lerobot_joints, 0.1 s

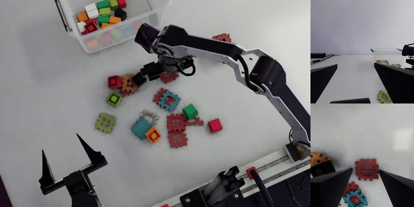R joints 35 133 97 -52 0 36, 360 -42 14, 2 2 -100, -3 -100 -2, 63. L joints 4 1 1 -4 1 1, 239 304 196, 100 5 -7, 5 -100 -2, 88. Camera -57 186 1381, 24 -11 -96, -41 -91 0
{"right_j1.pos": 34.6, "right_j2.pos": 132.9, "right_j3.pos": 97.3, "right_j4.pos": -52.4, "right_j5.pos": -0.3, "right_j6.pos": 36.3, "right_grip.pos": 72, "left_j1.pos": 4.1, "left_j2.pos": 1.0, "left_j3.pos": 0.9, "left_j4.pos": -3.6, "left_j5.pos": 0.7, "left_j6.pos": 0.9, "left_grip.pos": 100}

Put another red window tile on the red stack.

{"right_j1.pos": 34.6, "right_j2.pos": 132.9, "right_j3.pos": 97.3, "right_j4.pos": -52.4, "right_j5.pos": -0.2, "right_j6.pos": 36.4, "right_grip.pos": 39, "left_j1.pos": 4.1, "left_j2.pos": 1.0, "left_j3.pos": 0.9, "left_j4.pos": -3.6, "left_j5.pos": 0.7, "left_j6.pos": 0.9, "left_grip.pos": 100}
